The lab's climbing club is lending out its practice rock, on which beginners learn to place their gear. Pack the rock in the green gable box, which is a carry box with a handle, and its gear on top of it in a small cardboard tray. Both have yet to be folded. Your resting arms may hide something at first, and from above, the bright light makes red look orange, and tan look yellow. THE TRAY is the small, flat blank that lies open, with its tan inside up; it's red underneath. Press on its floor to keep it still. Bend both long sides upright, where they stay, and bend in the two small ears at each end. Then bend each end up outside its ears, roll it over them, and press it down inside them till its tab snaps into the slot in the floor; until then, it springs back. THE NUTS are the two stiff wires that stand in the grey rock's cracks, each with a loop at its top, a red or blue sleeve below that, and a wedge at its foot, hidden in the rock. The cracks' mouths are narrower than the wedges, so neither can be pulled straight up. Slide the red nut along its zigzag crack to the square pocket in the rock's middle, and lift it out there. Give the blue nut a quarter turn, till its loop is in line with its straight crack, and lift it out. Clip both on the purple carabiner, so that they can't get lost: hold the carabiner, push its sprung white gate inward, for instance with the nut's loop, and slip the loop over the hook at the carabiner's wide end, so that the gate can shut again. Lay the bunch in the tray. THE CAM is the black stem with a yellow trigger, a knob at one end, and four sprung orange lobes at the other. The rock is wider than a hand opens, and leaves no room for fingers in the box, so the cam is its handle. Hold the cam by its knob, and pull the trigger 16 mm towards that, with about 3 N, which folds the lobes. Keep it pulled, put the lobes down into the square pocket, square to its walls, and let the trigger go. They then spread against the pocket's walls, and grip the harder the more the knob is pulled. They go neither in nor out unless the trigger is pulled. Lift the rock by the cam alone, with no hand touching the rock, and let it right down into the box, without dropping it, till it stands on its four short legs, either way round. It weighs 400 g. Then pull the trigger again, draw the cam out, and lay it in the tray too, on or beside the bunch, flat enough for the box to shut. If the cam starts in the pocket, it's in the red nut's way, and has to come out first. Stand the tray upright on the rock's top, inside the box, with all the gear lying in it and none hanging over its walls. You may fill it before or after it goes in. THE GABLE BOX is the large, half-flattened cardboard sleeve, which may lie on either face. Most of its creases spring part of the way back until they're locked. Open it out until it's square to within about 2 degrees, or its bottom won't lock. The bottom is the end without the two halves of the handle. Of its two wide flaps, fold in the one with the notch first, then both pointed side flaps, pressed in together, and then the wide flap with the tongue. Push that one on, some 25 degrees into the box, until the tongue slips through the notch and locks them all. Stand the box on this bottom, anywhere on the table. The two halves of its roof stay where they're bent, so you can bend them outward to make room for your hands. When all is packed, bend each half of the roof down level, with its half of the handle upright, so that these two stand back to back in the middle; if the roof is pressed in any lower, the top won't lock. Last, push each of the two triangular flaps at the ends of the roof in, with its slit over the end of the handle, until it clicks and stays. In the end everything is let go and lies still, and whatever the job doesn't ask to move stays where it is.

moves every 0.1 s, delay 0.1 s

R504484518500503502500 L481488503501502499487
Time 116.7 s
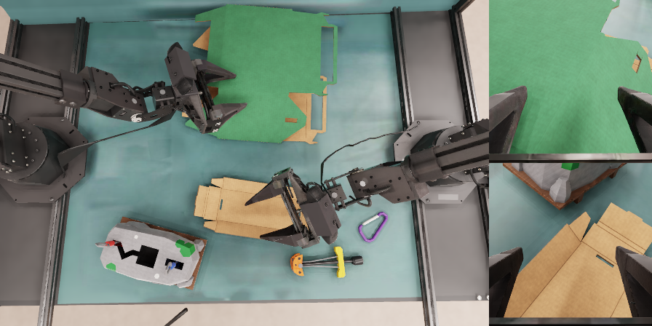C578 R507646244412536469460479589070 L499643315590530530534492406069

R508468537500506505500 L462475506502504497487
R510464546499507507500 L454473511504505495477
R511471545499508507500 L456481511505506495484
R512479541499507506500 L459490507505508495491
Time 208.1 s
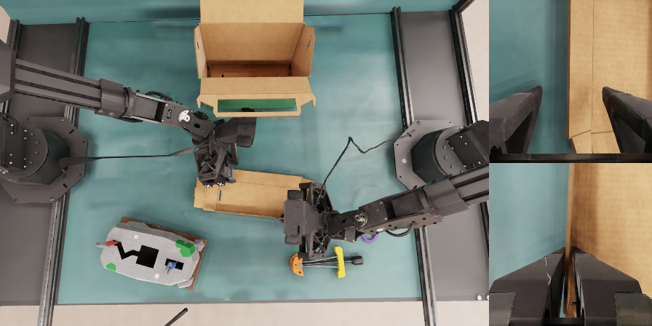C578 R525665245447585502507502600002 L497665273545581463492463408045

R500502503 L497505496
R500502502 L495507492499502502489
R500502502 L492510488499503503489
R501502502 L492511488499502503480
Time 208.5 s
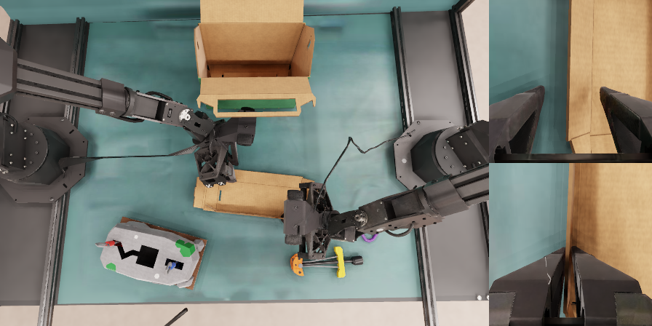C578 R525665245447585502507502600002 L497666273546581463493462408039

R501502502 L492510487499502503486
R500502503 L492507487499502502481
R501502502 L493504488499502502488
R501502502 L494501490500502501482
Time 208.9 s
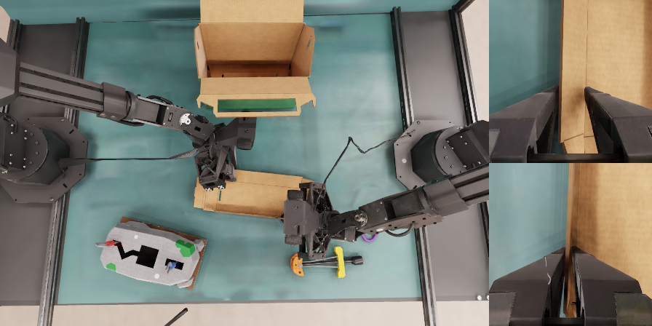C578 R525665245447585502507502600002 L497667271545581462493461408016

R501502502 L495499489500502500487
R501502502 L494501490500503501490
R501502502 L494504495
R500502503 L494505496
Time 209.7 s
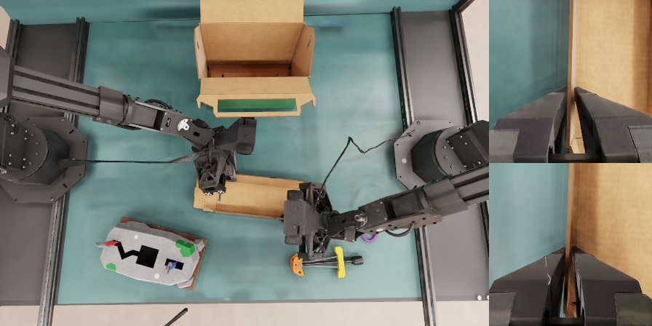C578 R525665245447585502506502600002 L497665269546582466493465407003

R501502502 L494504496521503499498
R501502502 L494504496519504499498
R501502502 L494504496518504500498
R501502502 L495505497516505500498
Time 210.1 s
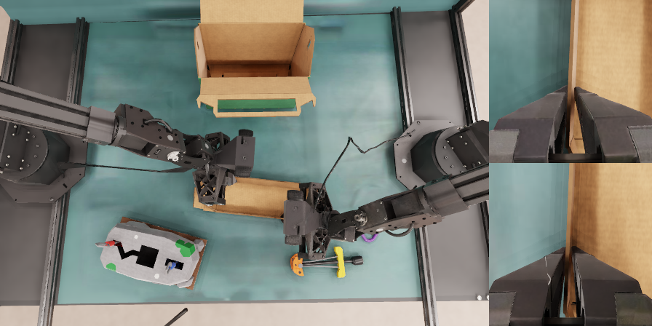C578 R525665245447585502506502600002 L497665268548587485495486401002

R501502502 L496506497515505500498
R501502502 L496507497512505501498
R501502502 L496507497509505502498
R501502502 L497501500502504501518
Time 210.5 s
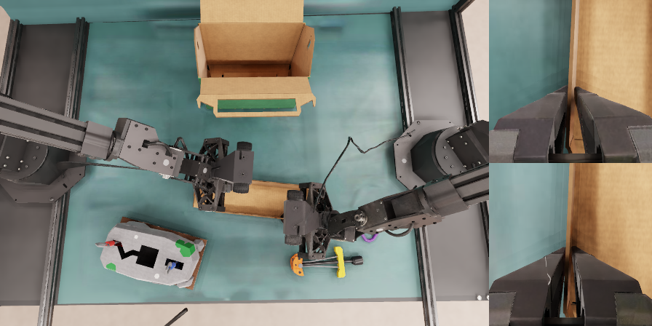C578 R525665245447585502506502600002 L497665268549587497494500400002

R501502502 L499496503497502501518
R501502502 L499489502496500501516
R501502502 L500482503497498500500
R501502502 L501468500
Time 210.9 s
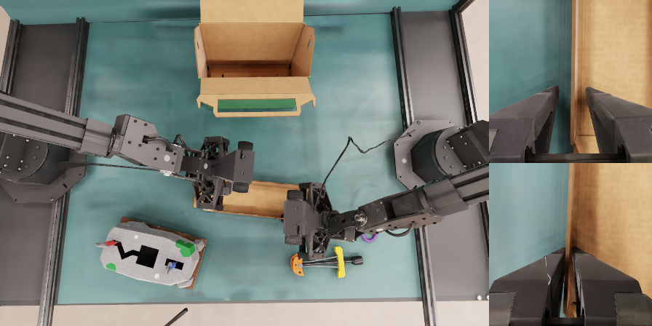C578 R525665245447585502506502600002 L496664268547588495491499400020

R500502502 L501460500
R500501502 L492468492501502505516
R501502502 L482481485502502511516
R501502502 L485491485502502510509
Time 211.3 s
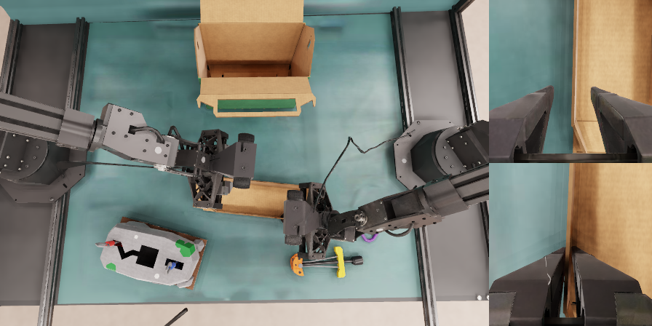C578 R525665245447585502506502600002 L495654268544590495492498400032

R501502502 L484493483502502510517
R501502502 L484493486501501510517
R501502502 L484493487501501510510
R501502502 L486494488501501509517
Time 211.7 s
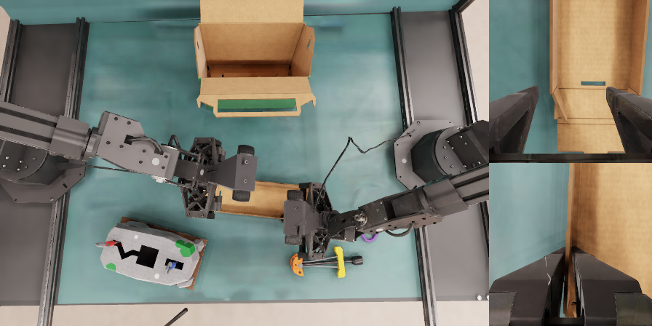C578 R525665245447585502506502600002 L489653264531595496492499400052

R501502502 L488495490501501508516
R501502502 L490497492501501506510
R501502502 L490499493501501506500
R501502502 L491500493501500506500
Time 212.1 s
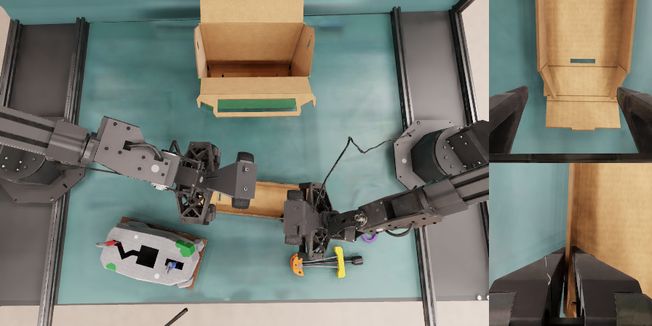C578 R525665245447585502506502600002 L485652262522597498491500400068

R501502502 L491501493501501506500
R501502502 L493501494501501505500
R501502502 L495501495501501503500
R501502502 L497501496
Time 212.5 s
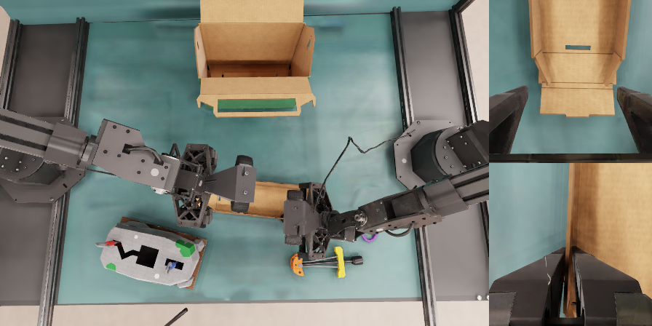C578 R525665245447585502506502600002 L483652261517598498491500400068

R501502502 L499501497
R501502502 L499501497
R501502502 L498502497
R501502502 L498502497
R501502502 L498502497
R501502502 L498502497
R501502502 L498502497
R501502502 L499502498
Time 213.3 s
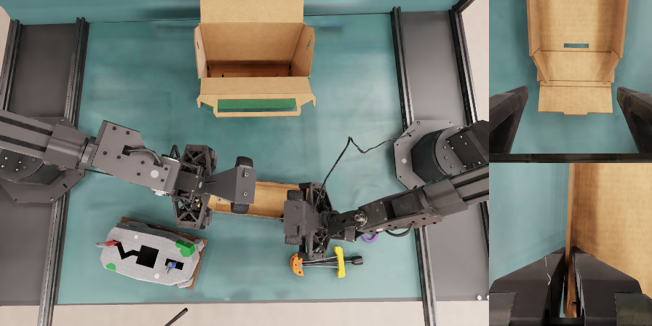C578 R525665245447585502506502600002 L482652260517599499491500400068

R501502502 L499502499
R501502502
R501502502
R501502502
R501502502 L495514501
R501502502 L490527502500501501500
R501502502 L489535502
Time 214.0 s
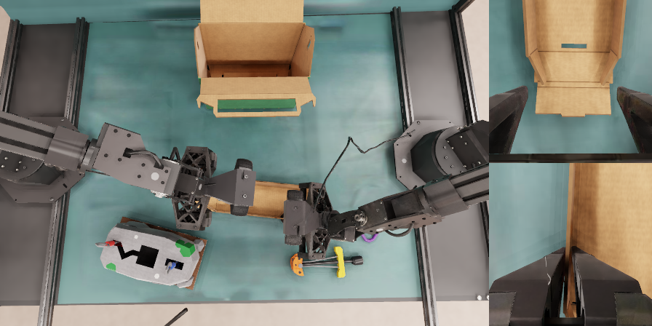C578 R525665245447585502506502600002 L482654260517599499491500400068

R501502502 L491537502
R501502502 L497524502
R501502502 L502512502501500500500
R501502502 L503504502501500500482
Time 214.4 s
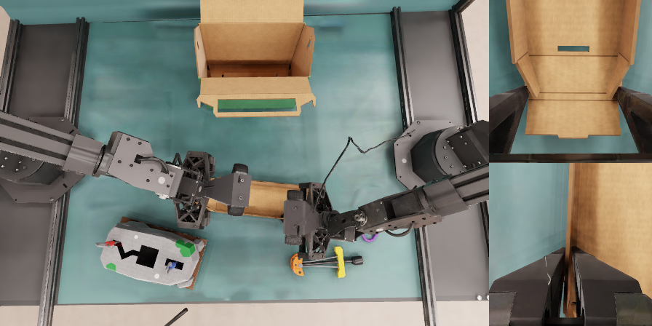C578 R525665245447585502506502600002 L481663260516599499490500400068

R501502502 L504501502500500500482
R501502502 L506500502500500500475
R501502502 L508501502500499500484
R501502502 L510502502500500500491
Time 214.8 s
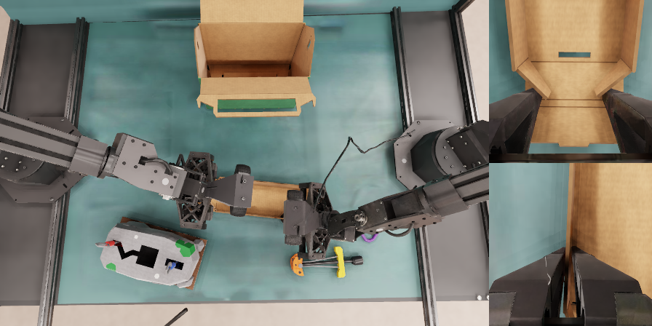C578 R525665245447585502506502600002 L482664260516599499490501400042

R501502502 L512502502
R501502502 L513501503
R501502502 L514500502
R501502502 L509499503
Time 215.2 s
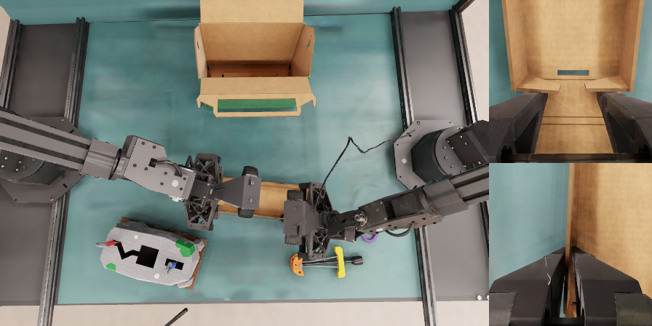C578 R525665245447585502506502600002 L486665259516599499490501401037

R501502502 L506498503
R501502502 L498491503
R501502502 L492483502499500498500
R501502502 L493470501
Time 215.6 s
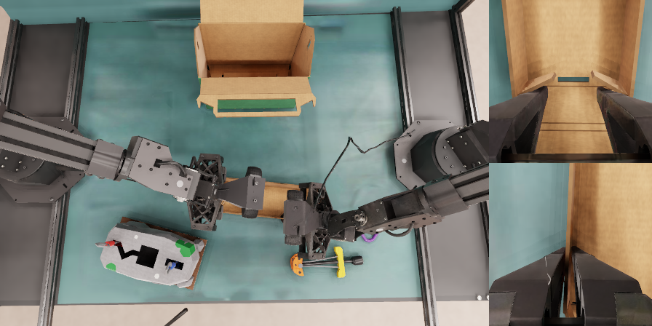C578 R525665245447585502507502600002 L486664259515599499490501400037

R501502502 L496459499499500497500
R501502502 L492471503493478496506
R501502502 L489482504486457494506
R501502502 L485492505481445493512
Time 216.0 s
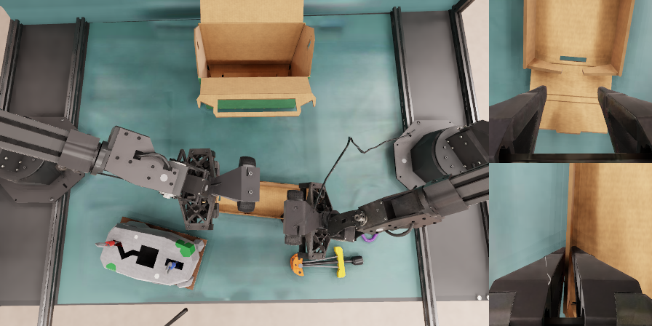C578 R525665245447585502507502600002 L484655259519598497506496400040

R501502502 L485495506480442493509
R501502502 L485494504481442492513
R501502502 L484495501481443492509
R501502502 L484496501482444492513
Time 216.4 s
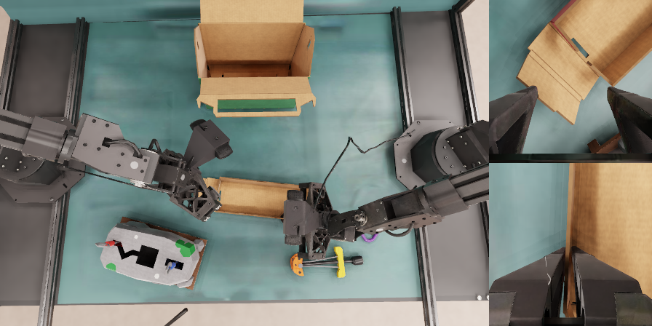C578 R525665245447585502507502600002 L480653260531595492571471436055

R501502502 L483496501482445493509
R501502502 L496513502489467496505
R501502502 L510530504497488498500
R501502502 L514535504
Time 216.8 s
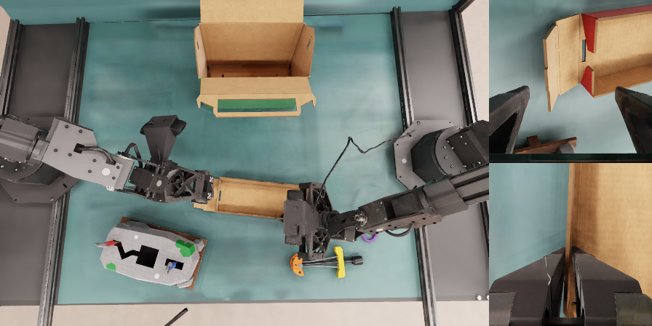C578 R525665245447585502507502600002 L478654260542591495590458491065

R501502502 L512531504
R501502502 L515519503
R501502502 L518512503
R501502502 L518506503
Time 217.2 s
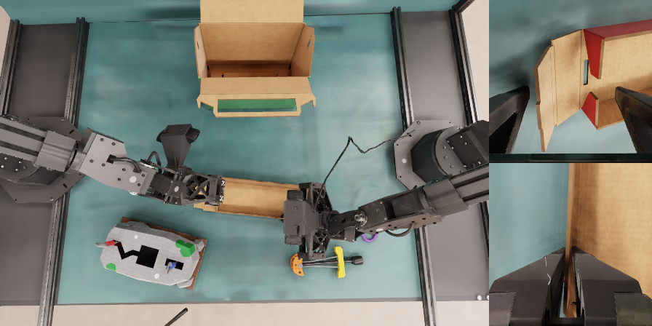C578 R525665245447585502507502600002 L483663260542591496590458491065

R501502502 L517503503
R501502502 L513500503501500508488
R501502502 L509498503502500516488
R501502502 L508498503502499522484
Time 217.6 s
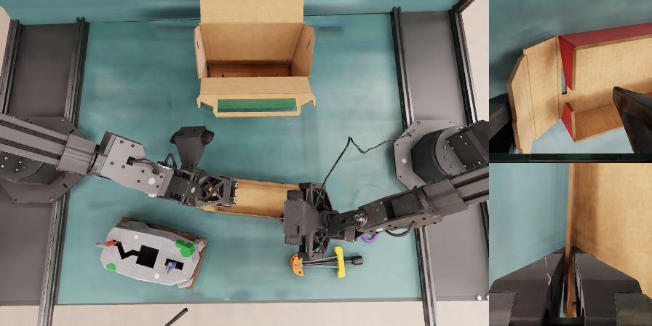C578 R525665245447585502507502600002 L488664259537593497592463490059

R501502502 L509499504502499524490
R501502502 L510500504501499524490
R501502502 L511499503501499523494
R501502502 L506479503501500513493
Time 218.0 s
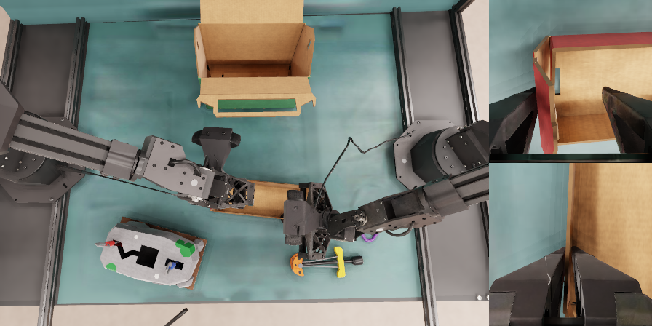C578 R525665245447585502507502600002 L490664259508600500599492490044

R501502502 L501459502500500503495
R501502502 L493453501499500499492
R501502502 L487453501499501499494
R501502502 L472470503
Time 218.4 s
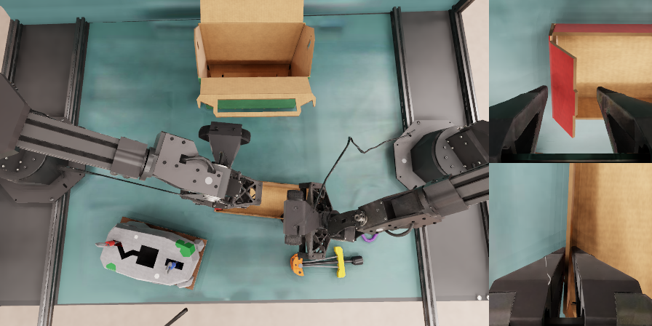C578 R525665245447585502507502600002 L490655259500600500600500490036

R501502502 L460484505
R501502502 L462508504500501501500
R501502502 L471527502501501502500
R501502502 L493525502501500501500
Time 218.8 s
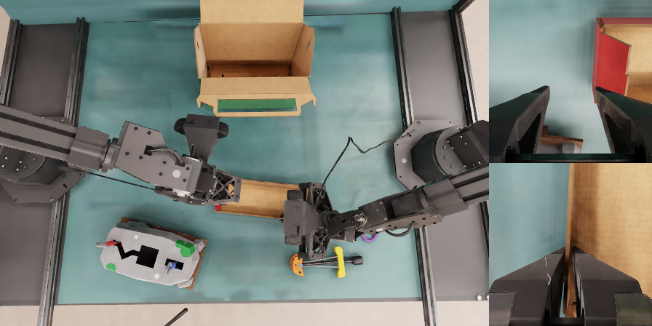C578 R525665245447585502507502600002 L479652260500600500599501490034

R501502502 L511515504500499500500
R501502502 L518509503
R501502502 L520505502
R501502502 L516507503
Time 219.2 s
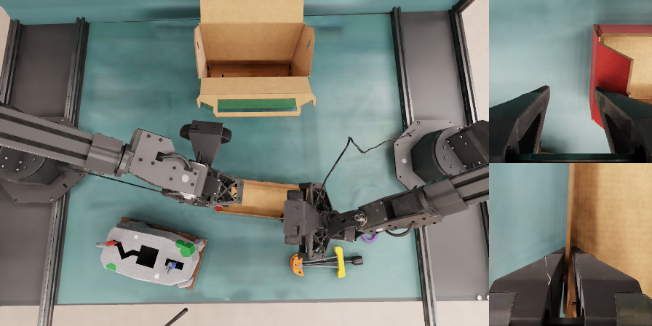C578 R525665245447585502507502600002 L482658260500600500600500490034

R501502502 L513509503
R501502502 L505514504
R501502502 L499519504
R501502502 L495520505
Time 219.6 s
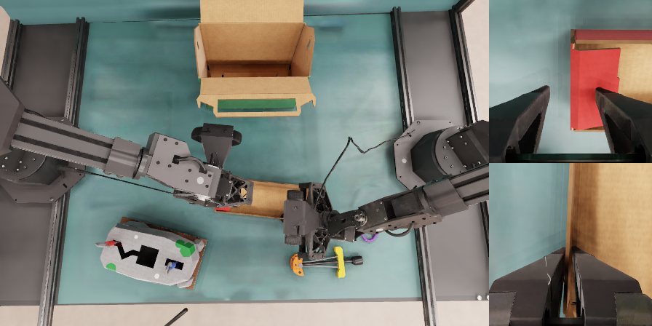C578 R525665245447585502507502600002 L487661259500600500600500490034

R501502502 L493522505
R501502502 L496515505501500502490
R501502502 L501509504501500501490
R501502502 L500505504501500501488
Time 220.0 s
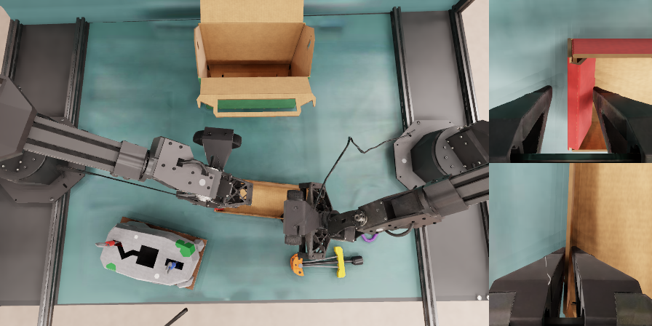C578 R525665245447585502507502600002 L487666259501600500600499490028

R501502502 L500502504500500501493
R501502503 L499501504
R501502502 L498501504
R501502502 L498500504
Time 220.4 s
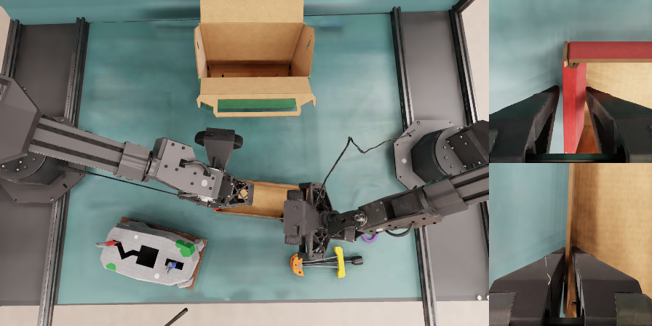C578 R525665245447585502507502600002 L487667259501600500600499490019

R501502502 L498501503
R501502502 L499498504500499501481
R501502502 L500494504500499500481
R501502502 L500494504500500500491
R501502502 L501495504500500499493
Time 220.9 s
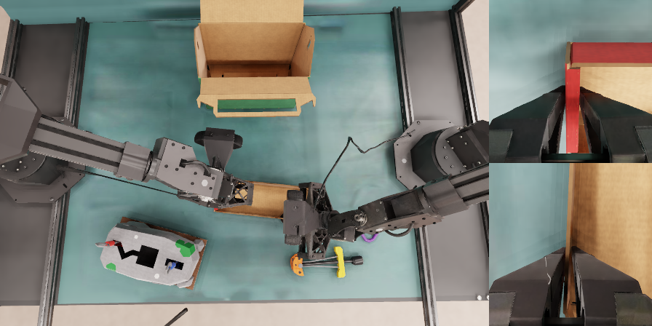C578 R525665245447585502507502600002 L487667260500600500600500490008

R501502502 L500498502500500500493
R501502502 L499500499500501500493
R501502502 L499500499
R501502502 L500500501
R501502502
R501502502
R501502502
R501502502
R501502502
R501502502
R501501502501500500519 L496502500
R501501502501500500519 L493503499500500501493
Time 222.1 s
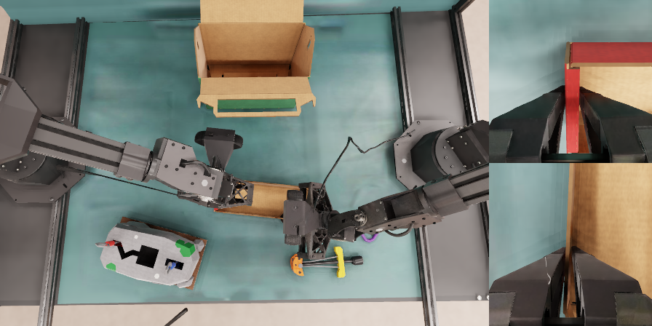C578 R525665245447585502506502600004 L487667259500600500599500489008

R500497502500501501514 L493503500
R500492501 L492503499
R500485501 L492503499
R499478500 L492503499
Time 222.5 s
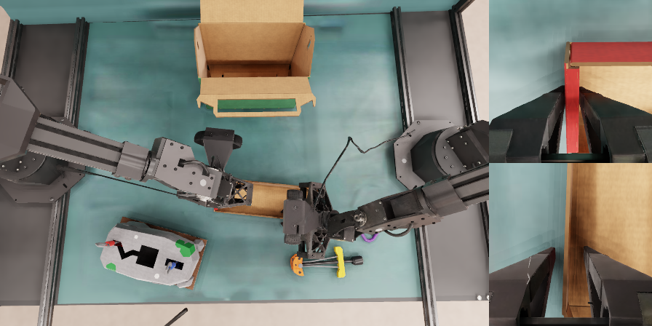C578 R525665246447585503507501600020 L487667259501600500599499489008

R498466499 L493503499
R497456498498500502500 L492503499
R497466498498500502500 L492503499
R508478504497502495519 L493503499
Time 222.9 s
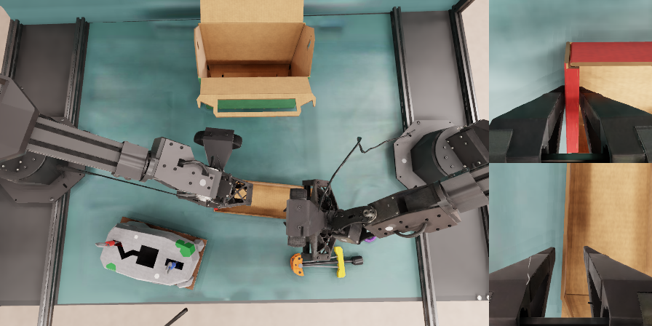C578 R525656246448585503506500600020 L487667259501600500599499489008

R517487512498503487519 L493503499
R521487515497504483526 L492503499
R521489512497504484517 L492503499
R517490508497503488509 L493503499
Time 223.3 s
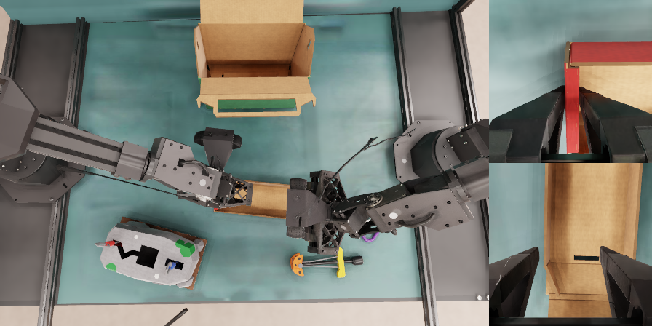C578 R531653250463593504508499600049 L487667259501600500599499489008

R513491505498501491516 L493503499
R510492504498501492515 L493503499
R508493503498501494509 L493503499
R506493503498500495500 L493503499
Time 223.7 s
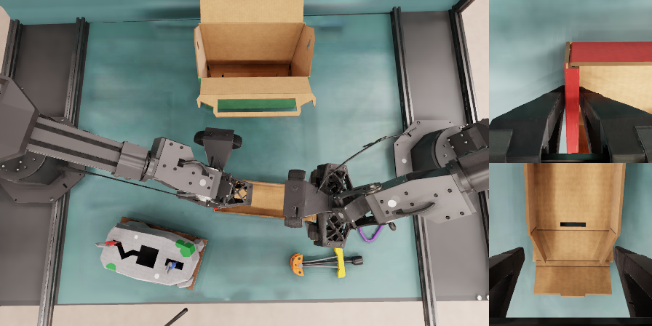C578 R537652253476597503510499599068 L487667259501600500599499489008

R505493503499500496500 L493503499
R505492502499500496500 L493503499
R503493501 L493503499
R500494500 L495503500
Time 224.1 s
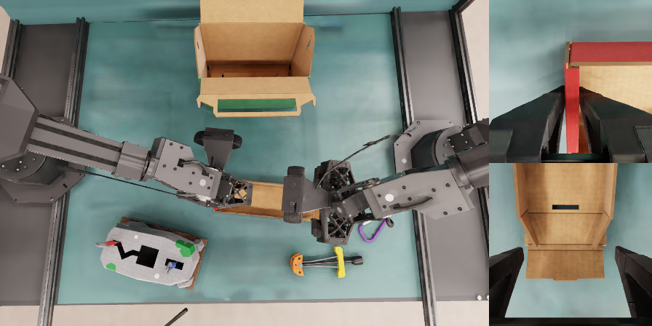C578 R540652254484599503510499599069 L487667259501600500599499489008

R498495500 L496503500
R498495499 L496503500
R497494499 L497503499
R498495499 L497503500
